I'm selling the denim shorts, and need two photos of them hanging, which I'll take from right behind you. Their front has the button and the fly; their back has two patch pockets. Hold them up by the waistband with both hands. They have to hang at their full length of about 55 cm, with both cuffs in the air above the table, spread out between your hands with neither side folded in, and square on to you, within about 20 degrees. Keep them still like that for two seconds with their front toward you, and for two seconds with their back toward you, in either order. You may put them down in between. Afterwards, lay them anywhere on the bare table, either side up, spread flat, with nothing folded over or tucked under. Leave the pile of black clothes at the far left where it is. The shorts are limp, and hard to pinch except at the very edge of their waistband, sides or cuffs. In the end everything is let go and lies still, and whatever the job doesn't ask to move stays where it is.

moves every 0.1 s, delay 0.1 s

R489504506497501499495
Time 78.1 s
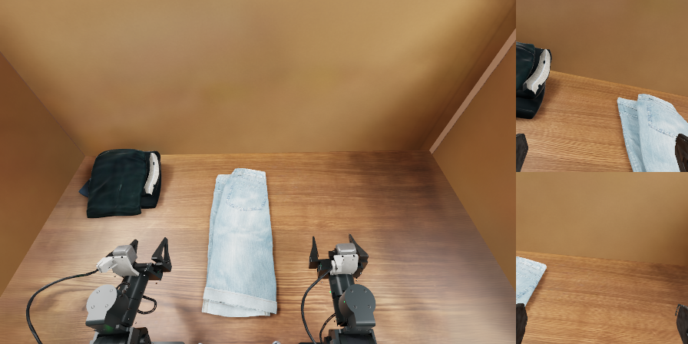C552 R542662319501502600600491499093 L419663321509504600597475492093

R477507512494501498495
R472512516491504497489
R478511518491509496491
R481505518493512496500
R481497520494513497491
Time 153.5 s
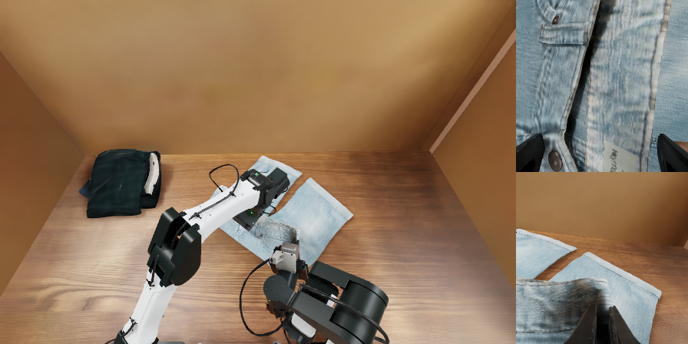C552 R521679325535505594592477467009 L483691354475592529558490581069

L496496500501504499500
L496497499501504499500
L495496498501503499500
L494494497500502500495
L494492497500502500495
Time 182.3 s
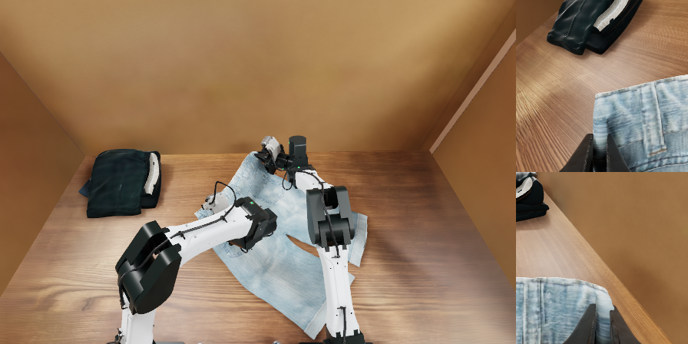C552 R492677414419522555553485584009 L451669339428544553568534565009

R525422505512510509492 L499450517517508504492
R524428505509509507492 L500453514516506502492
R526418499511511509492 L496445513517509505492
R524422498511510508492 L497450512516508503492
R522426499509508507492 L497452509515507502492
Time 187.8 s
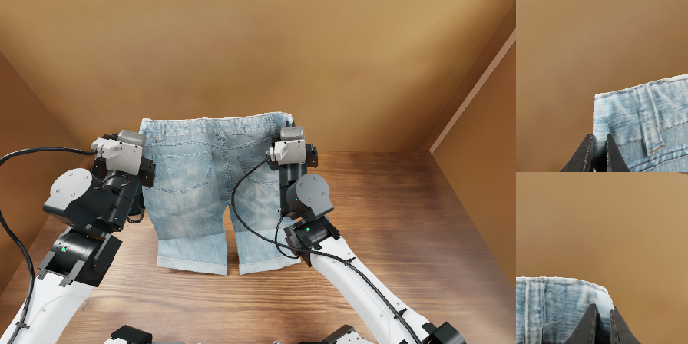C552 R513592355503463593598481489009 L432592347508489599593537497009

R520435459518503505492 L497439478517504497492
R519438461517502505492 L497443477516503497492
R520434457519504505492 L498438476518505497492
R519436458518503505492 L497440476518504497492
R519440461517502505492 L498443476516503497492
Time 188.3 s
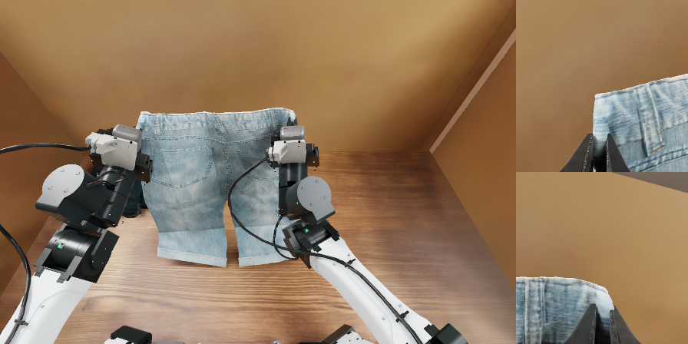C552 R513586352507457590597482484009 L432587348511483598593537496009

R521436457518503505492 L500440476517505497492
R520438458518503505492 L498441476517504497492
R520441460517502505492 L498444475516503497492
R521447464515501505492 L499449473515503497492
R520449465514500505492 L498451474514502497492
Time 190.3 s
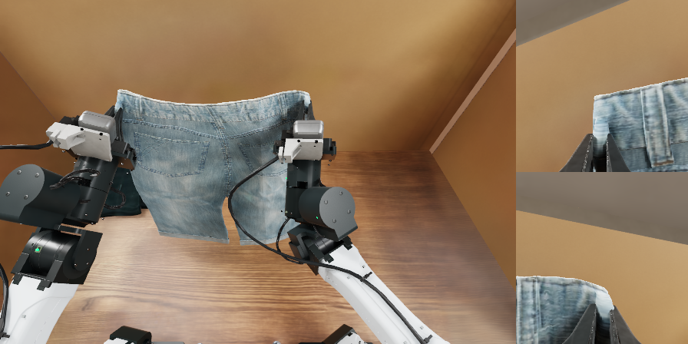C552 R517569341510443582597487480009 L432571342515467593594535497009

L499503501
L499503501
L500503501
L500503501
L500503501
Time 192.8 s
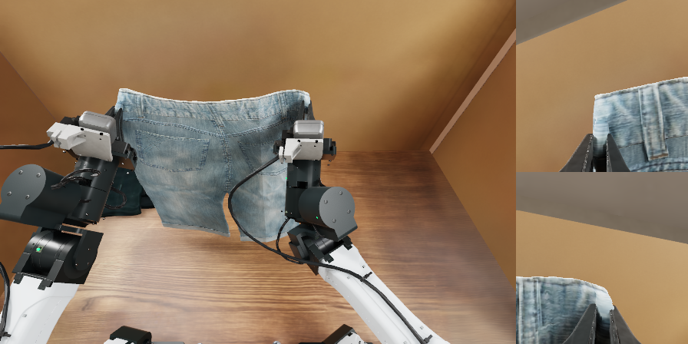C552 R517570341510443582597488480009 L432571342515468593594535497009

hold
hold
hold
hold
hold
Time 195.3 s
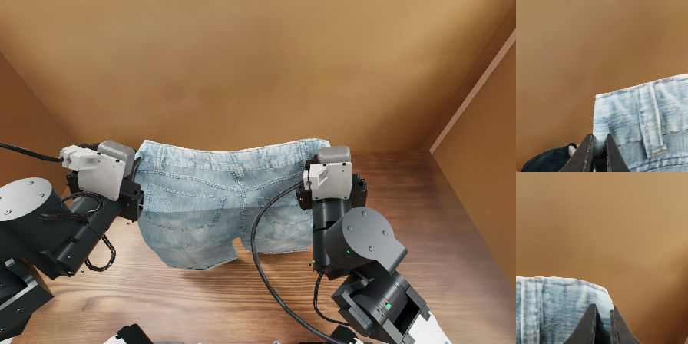C552 R526584323512489599596477486009 L441584322518515597592532478009

R501513528497498504492 L497514527496496497492
R499513536499498503492 L496516534498498498492
R497517542 L497519537
R498514531 L499514524
R499515532 L499513524
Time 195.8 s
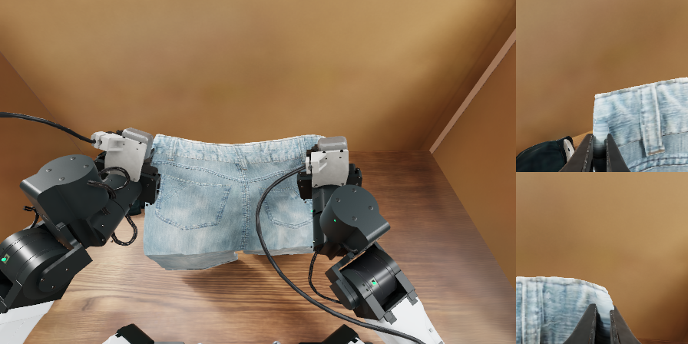C552 R527591335512493599597478487009 L442592336514519597593530481009

R500514535 L499513530
R499519543 L499517538
R499520535 L500517529
R500522533 L500519527
R501522535 L500518528
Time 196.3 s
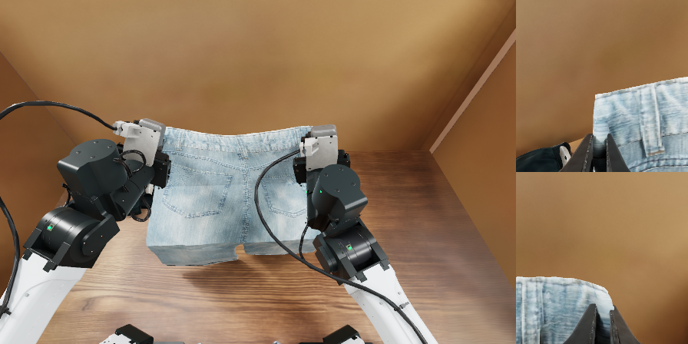C552 R527595347512491599597479487009 L442597349514519597593530481009

R501527541497499501492 L500523534498501500492
R500525531496499501492 L500522525496501500492
R501527526496499502492 L500525521496501500492
R502528525497499502492 L499525520497502499492
R502536530496499502492 L500533524496502499492
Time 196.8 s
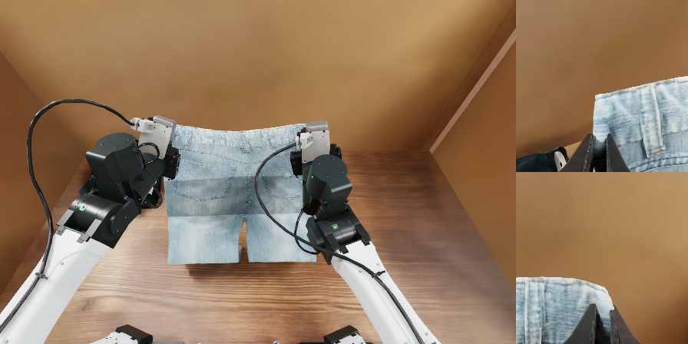C552 R527603358511493599597479488009 L443605359514520597593530481009

R502532524496500502492 L500530519495502500492
R503534520495500502492 L500532515494501500492
R504534518496500502492 L500531513495501499492
R504541521494500502492 L500538516494502499492
R503535518494499501492 L500533512494502499492
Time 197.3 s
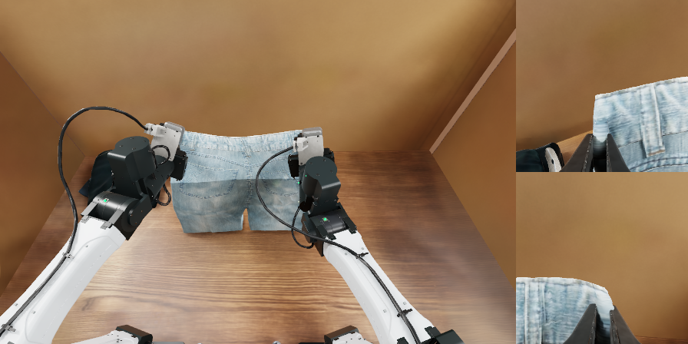C552 R528616366512499599597479488009 L443617367513525596593530479009

R503537514493499501492 L500537509493502499492
R503544512492499501492 L499542506492501499492
R503553513490499501492 L500551507490501499492
R504542511492500501492 L500540505492501499492
R504540511493500501492 L500538506492501499492
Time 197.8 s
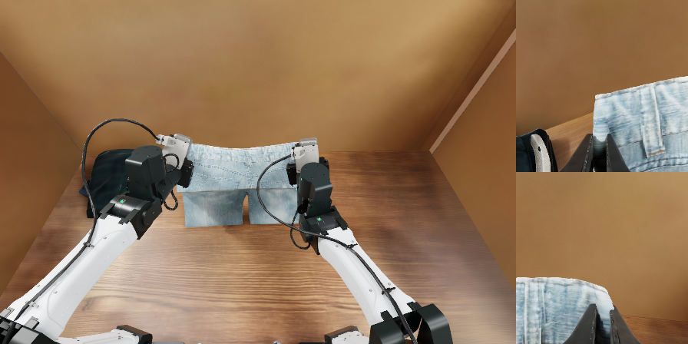C552 R528631369511508599597478491009 L443632369513534593593528477009

R504540512493500501492 L500538507492502498492
R504550513490500501492 L500547508490502498492
R504541511491499501492 L500539506491502499492
R505540514492500501492 L500537509491502499492
R505539519492500501492 L500535514492502498492
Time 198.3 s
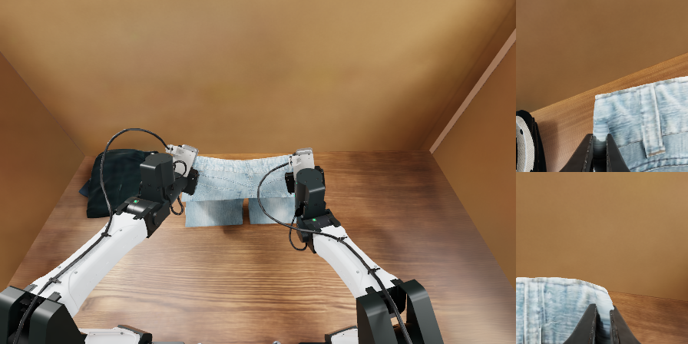C552 R528643372511516598597478493009 L443645372513541590593526475009

R505548522490500501492 L500543518490502498492
R505537518492500501492 L500534514492501498492
R505530521493500501492 L500527517493501498492
R505527526493500501492 L500523522493501498492
R505531532492500501492 L499527528492501498492
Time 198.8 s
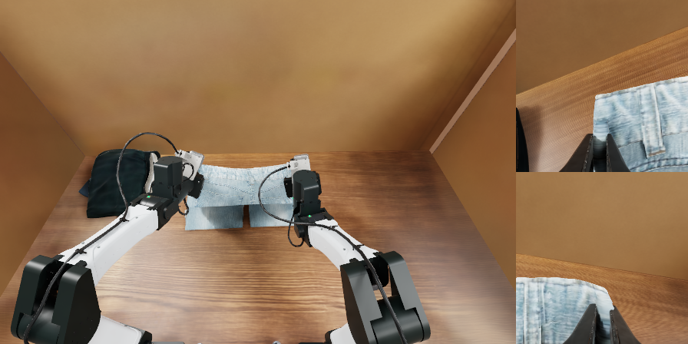C552 R528660378511528595597477495009 L444661378512552584593523472009

R504522526494500502492 L499518522494501498492
R504521527494500502492 L499517523494501497492
R505523532492501502492 L499518527493501497492
R505530537490501502492 L499524532491501497492
R505525528493500502492 L499519524492501497492
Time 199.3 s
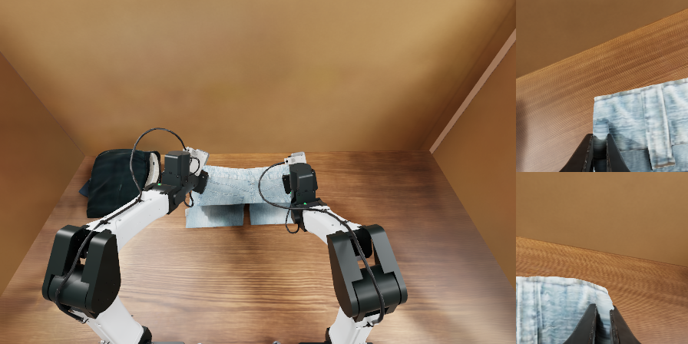C552 R528671388512539591597476498009 L444672388512562578593521469009

R505525528493500503492 L499519524492501497492
R505526531491500503492 L499519526492500496492
R504531536490500502492 L498525531491500496492
R504524526493500502492 L498519522493500496492
R504527524491499502492 L497521518491500496492
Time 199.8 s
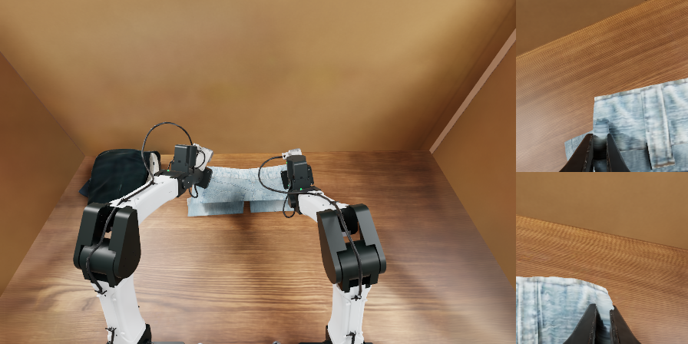C552 R528682397511550586597476501009 L443684396511572569593517468009

R504530526488499502492 L497522518489499496492
R504530528488499503492 L497522520489498496492
R503535525487498503492 L496528515487497496492
R502534522487498502492 L496527511487497496492
R503528520489498502492 L496521510490497496492
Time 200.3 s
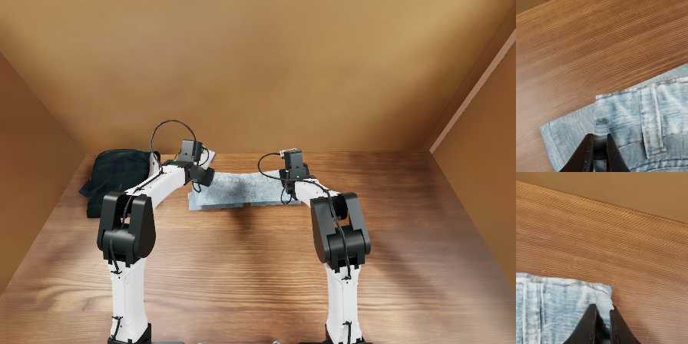C552 R528694404510566574597477508009 L443695400509584554594511467009

R502524517491498502492 L496518508491497496492
R503521515492498502492 L497515507492497496492
R503521514492498502492 L497514506493498495492
R504521512493498502492 L498514504493498495492
R504519510495498502492 L498511503495498496492
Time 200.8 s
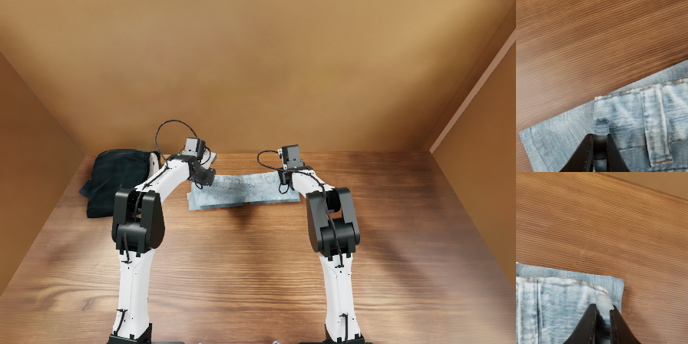C552 R527700407508574567597478513009 L442701402507589545595508469009

R505518508495499502492 L498510503495498496492
R505518507494499502492 L498512502495498496492
R505520507494499502492 L498514502494498496492
R505523506494499502492 L498516500494498496492
R505525505494499502492 L498517500494498496492
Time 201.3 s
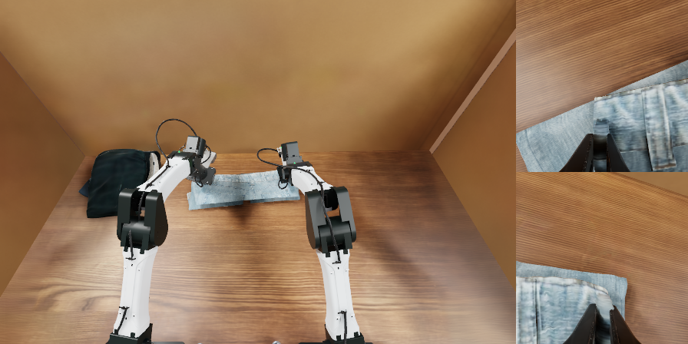C552 R526701410508576564597478514009 L442702403507591542595507470009

R505524503494499502492 L499516499494499496492
R505524501494500502492 L499516498495499496492
R506523500495500502492 L499515497496499496492
R506523499495500502492 L499515497496499496492
R506523499495500502492 L499515496495499496492
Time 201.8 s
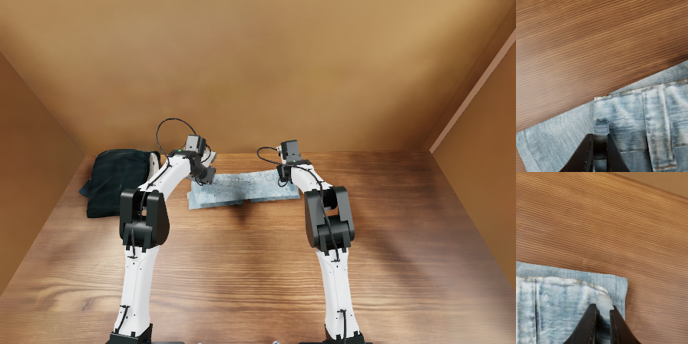C552 R526701411507577564596478515009 L441702404507591541595506471009

R506523499495500502492 L499515497496499496492
R506522498495500502492 L499514497496499497492
R505521496495500501492 L499513496496500498492
R505519495495501500492 L499512496497500500492
R505518494495501499492 L499510496
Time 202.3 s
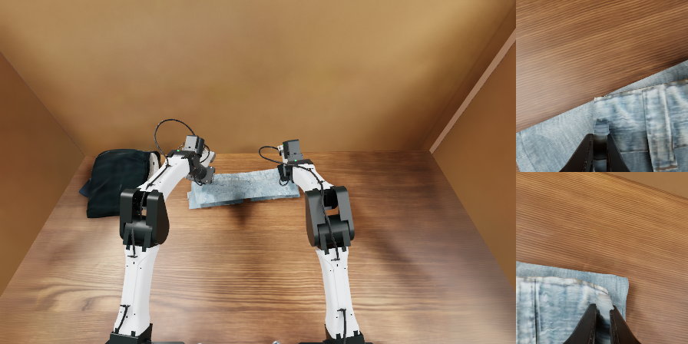C552 R526702412504577564597481516009 L441703404510591540596502471009

R505518494496501499492 L499509496
R505518494496501499492 L499509495497500501492
R505518494496501499492 L500508497
R505518494496501499492 L500508497
R505518494496501499492 L500507497
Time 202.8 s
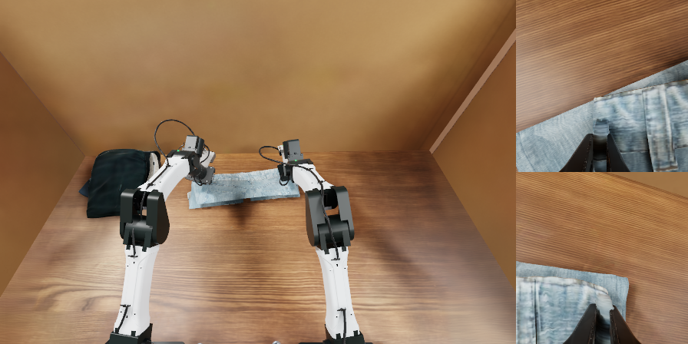C552 R526702412504577563597481516009 L441704404510591540596502471009

R505517494496501499492 L499507496
R505518494496501499492 L499507496
R505517494496501499492 L499507496
R505517494496501499492 L499507496
R505517494496501499492 L499507496
R505517494496501499492 L500507496
R505517494496501498492 L500507496
R505517494496501498492 L500507497
R505517494496501499492 L500507496
R505517494496501499492 L500507497
R505505492500502499492 L501495496502501501492
R506493491504502499492 L501484495506501501492
R506478487509502500492 L501469492511501502492
R507461484513503500492 L502452492515502502492
R507440482518504500492 L502432491520502503492
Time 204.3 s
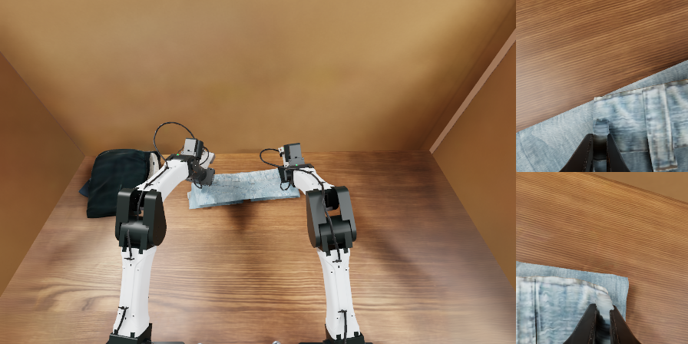C552 R527702410503572569597482515009 L442703403512588546596502471009

R507420484523504500492 L502414493525502504492
R506423492520504500492 L500418500523502504492
R504430499516504499492 L499427505519501504492
R503419497521504500492 L499420504522501505492
R503427497520503500492 L499430503520501505492
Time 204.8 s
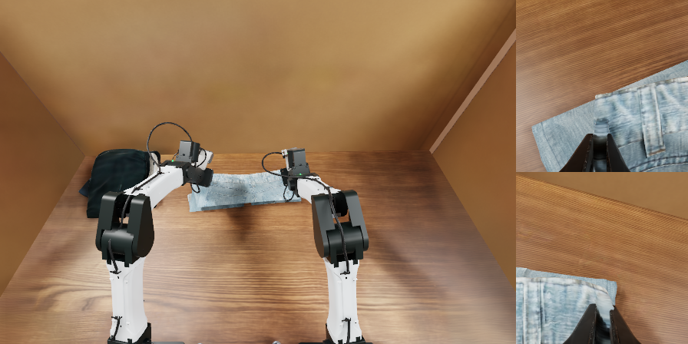C552 R528694405503564577598481511009 L443694399513581557595506471009

R504408492525504500492 L499409501526502505492
R503415496522504499492 L498416503523501504492
R502427497517504499492 L498427503519501504492
R502418492520504499492 L498420498521501505492
R502426492519504499492 L498429498519500505492
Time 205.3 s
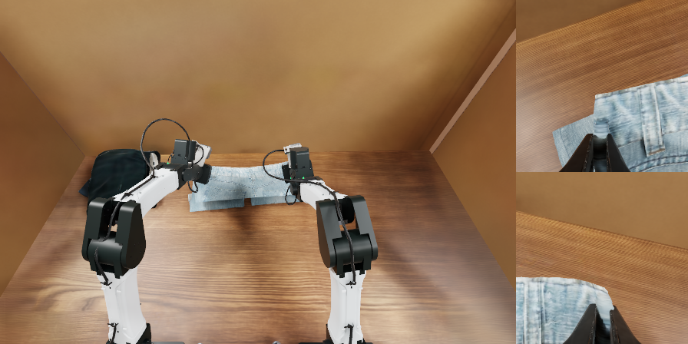C552 R528683403504554584598480508009 L443682398513573567595510470009

R503408486524504500492 L498410494524501505492
R502415490521504499492 L498417497522501504492
R502428491517504499492 L498429496518500504492
R502419486520504499492 L498421492520500504492
R502428486518503499492 L498430492518500504492
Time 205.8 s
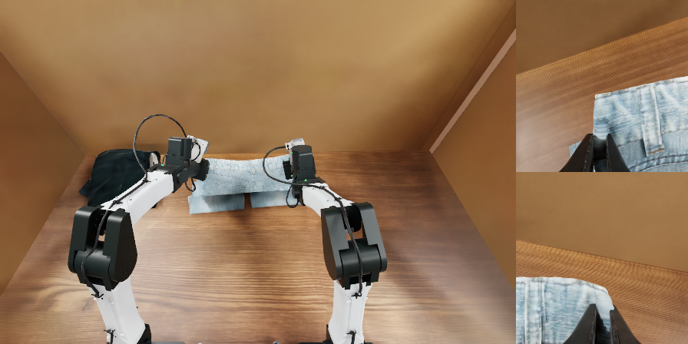C552 R529672401505543590598480504009 L443671397514565575595514471009

R502408480522504499492 L498410487523500504492
R502415484520504500492 L498417490521500504492
R502428486517504499492 L497429491517500504492
R502420481519504500492 L498421487520500504492
R502428481517504500492 L498429488518500504492
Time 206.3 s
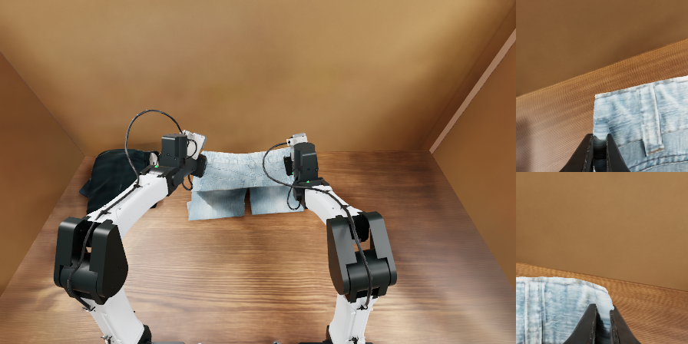C552 R529660398506535594598479502009 L443660394514557581594517472009

R502430483517503500492 L498432490517500503492
R502415478521503500492 L498417485520500503492
R502425479518503500492 L498425486518500503492
R502431482516504500492 L497431487517500503492
R501418476520504500492 L497419482520500503492
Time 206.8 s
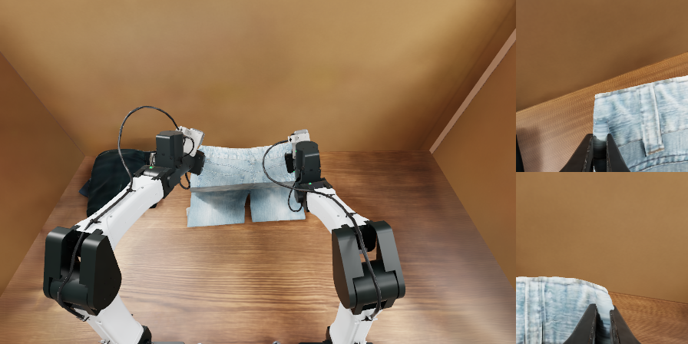C552 R529650395506527596598479499009 L444650392515551585594519472009

R501426477518504500492 L497427483519499503492
R502430479517503500492 L497430485518499503492
R503417473520503501492 L497418480521499503492
R502427475518503501492 L498427482518499503492
R502432477517503501492 L497432483517499503492
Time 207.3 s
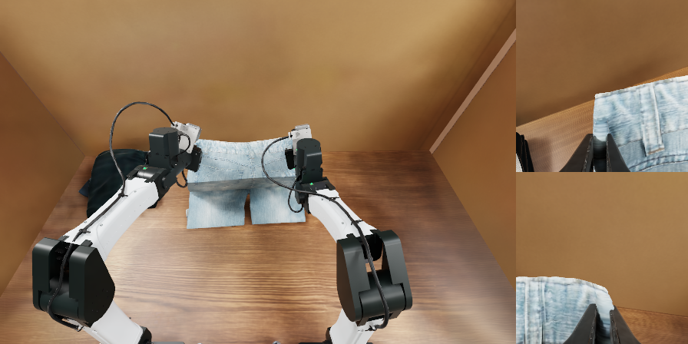C552 R529640393507519598598479497009 L444641390515544589594522474009

R502420470520504501492 L497419477520499503492
R503428472518504501492 L497426479519500503492
R503431473517503501492 L496430480518499502492
R503419467520503501492 L497419474520500502492
R502428470518503501492 L498428477518500502492
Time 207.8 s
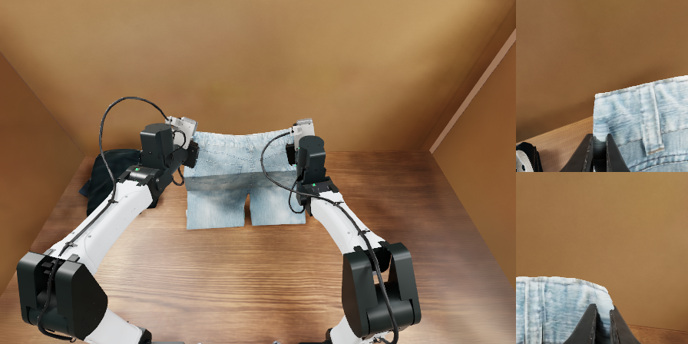C552 R529632390508512599598479495009 L444633387515537592594524475009

R502434472516503501492 L497433479517499502492
R503423463519503502492 L497421471519499502492
R503429466517503502492 L497426473518499502492
R503432467517503502492 L497430474517499502492
R503421460519503502492 L497418467520500502492
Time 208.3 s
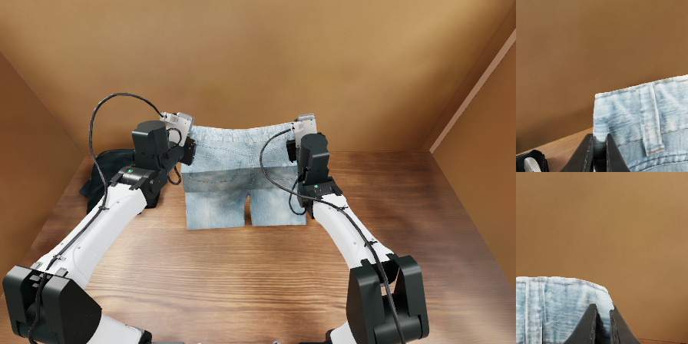C552 R528622386508505600597478493009 L443624384515531594594526476009

R503429464517503502492 L497426471518499502492
R503433466516502502492 L497431473517499502492
R503422456518502503492 L497420464518500501492
R503428459517502503492 L497426467517500501492
R503429462517502503492 L497427470517499501492
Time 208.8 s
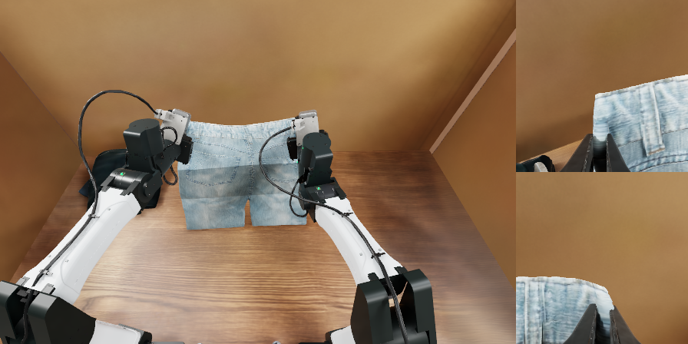C552 R528615381509500600597478492009 L443617379515527595594527478009

R504418454519502503492 L498415461520500501492
R503425458518502503492 L498422464518500501492
R503427461518502503492 L496424467519500501492
R503433466517501504492 L496430472518499501492
R502421454518501503492 L496419460519499500492
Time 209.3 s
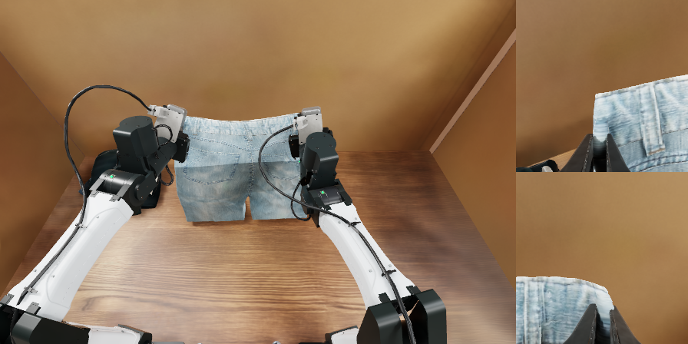C552 R529609377510497599597478490009 L444611376515524596593529478009

R502422455518501503492 L496420460519499500492
R503422457519501504492 L495421462520499500492
R502428463518500504492 L494427468519499500492
R502420452519500504492 L494419457519499500492
R502422453518500504492 L494422459518500500492
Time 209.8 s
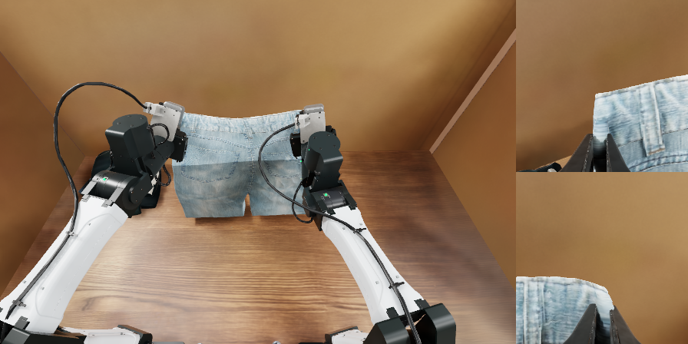C552 R529605374511495599597478488009 L444606372515522596593530479009

R502423455519500504492 L493422461519500499492
R502430461518500504492 L494429465519500499492
R503426448518500503492 L495426452518500500492
R503429450517500503492 L495429453517500500492
R503429452518500504492 L494428456518500499492
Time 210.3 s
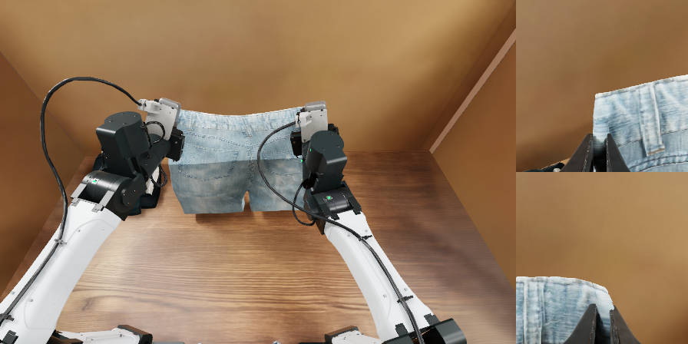C552 R529598368511492599597477487009 L444599367514520597593531480009

R503434459517499504492 L494433463518500499492
R503429447517499504492 L495429451518500499492
R502432448516499504492 L495432453517500499492
R503430450518499504492 L493430455518501499492
R503435457518499504492 L493435461518501498492
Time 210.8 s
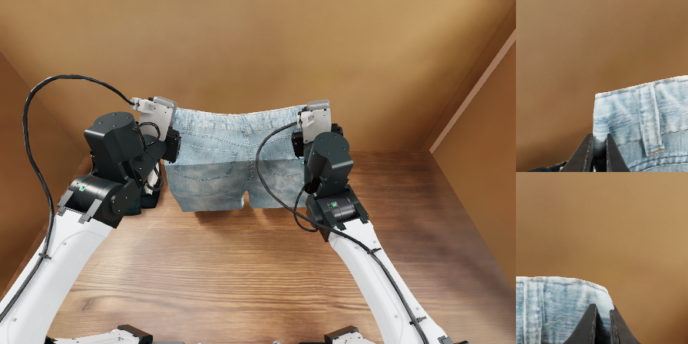C552 R528592363512488599596478486009 L444593362513516598593532482009

R502440449515499504492 L495439452516501499492
R503443451515499504492 L495442454515501499492
R503441453516498505492 L494441456516501498492
R504439445516498505492 L494437449516502498492
R503444449514498504492 L495442452515502498492
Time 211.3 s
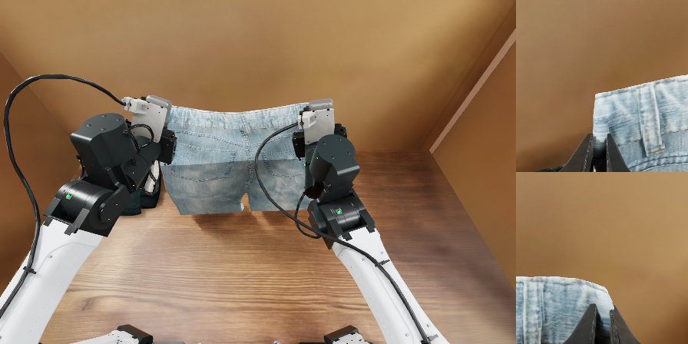C552 R528589359513488598596477485009 L444591358512516598593533483009

R504443452515498505492 L494442457516502498492
R504441447516498505492 L494439450516502498492
R503446451515497505492 L495444454515502498492
R504445439514497505492 L494443442515502497492
R504448445514497505492 L494446448514503497492
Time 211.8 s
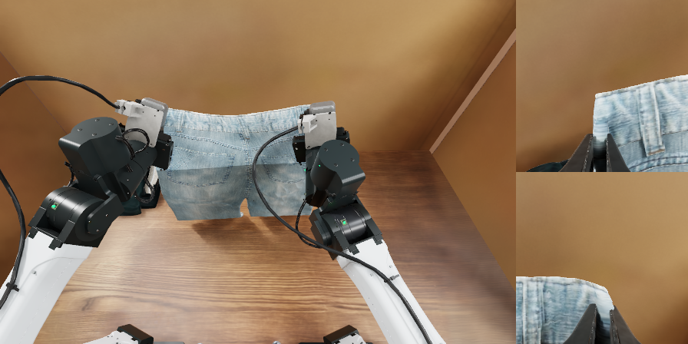C552 R528586352514488598596476484009 L444588351511515598593534484009

R504449437513497506492 L493447440514503497492
R504453447513497506492 L494450450514503497492
R505454440513496506492 L494452443513503496492
R505457449513496505492 L494455451512504496492
R505460444511496506492 L494457446511504496492
